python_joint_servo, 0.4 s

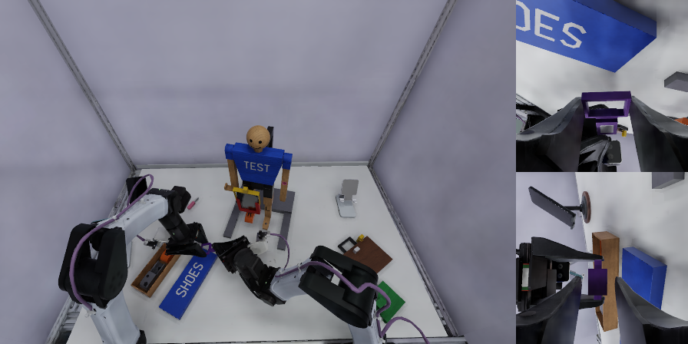R joints 59 114 47 47 24 91, 295 108 84, 80 53 -30, -18 -26 -95, 34. L joints -11 108 77 -67 16 -100, 300 166 75, -16 -25 -96, 99 -3 -16, 41. Camera -79 -18 836, 69 -1 -72, -2 -100 0
right.servo_j([1.026, 1.989, 0.823, 0.819, 0.416, 1.596])
right.gripper.move(0.034)
left.servo_j([-0.199, 1.879, 1.342, -1.162, 0.275, -1.739])
left.gripper.move(0.041)

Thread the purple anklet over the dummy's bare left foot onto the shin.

right.servo_j([1.025, 1.990, 0.823, 0.828, 0.413, 1.595])
right.gripper.move(0.030)
left.gripper.move(0.000)
